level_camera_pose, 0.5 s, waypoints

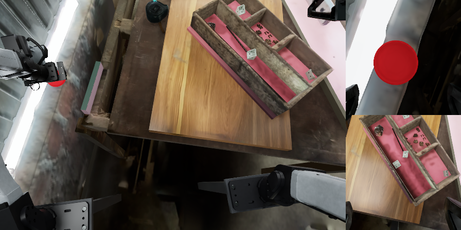R 288 230 264, -6 88 47, 99 0 13, 98. L -434 733 401, -10 91 40, 97 0 24, 98. Camera 598, 6 95 32, 100 -6 0
R572557316494588547599500513098 L391683350490591540597500524098

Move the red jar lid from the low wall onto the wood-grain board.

L387697354491591540597500524098
